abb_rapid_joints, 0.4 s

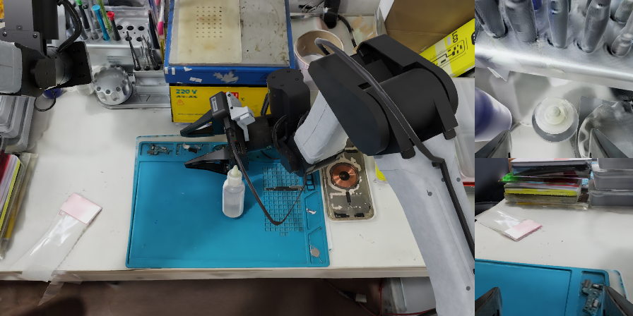R joints 25 154 70 63 -74 -19, 339 62 61, -18 98 -10, 98 18 -2, 59. L joints -4 119 60 10 -9 -9, 483 279 99, 66 12 -74, 17 -99 -1, 45. Camera -2 -3 697, 45 -2 -89, -1 -100 2
T_ROB_R: MoveAbsJ [25.4,153.8,69.6,63.1,-73.9,-19.2], vmax, fine, tool0;
T_ROB_R: g_MoveTo 58.8;
T_ROB_L: MoveAbsJ [-3.5,118.7,59.8,9.9,-9.2,-9.4], vmax, fine, tool0;
T_ROB_L: g_MoveTo 45.4;

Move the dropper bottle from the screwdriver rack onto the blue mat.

T_ROB_R: MoveAbsJ [25.2,153.5,69.5,62.9,-73.6,-19.4], vmax, fine, tool0;
T_ROB_R: g_MoveTo 59.8;
T_ROB_L: MoveAbsJ [-3.4,121.6,61.8,12.5,-9.0,-8.7], vmax, fine, tool0;
T_ROB_L: g_MoveTo 37.9;
